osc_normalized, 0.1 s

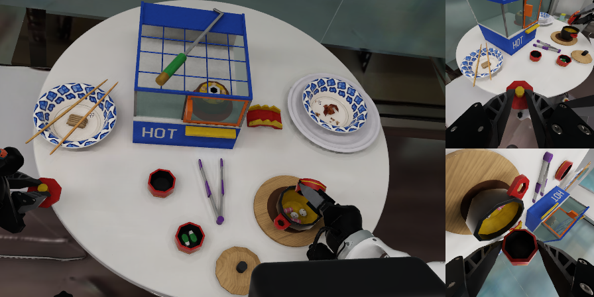R 354 -234 101, 86 28 -42, 8 73 68, 55. L 367 277 125, 41 -56 -72, -81 -59 -1, 16. Camera 5 141 856, 50 -23 -83, -13 -97 19

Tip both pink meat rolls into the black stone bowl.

[0.009, -0.003, 0.003, 0.039, 0.089, -0.001, 0.56, 0.000, 0.000, 0.000, 0.000, 0.000, 0.000, 1.00]
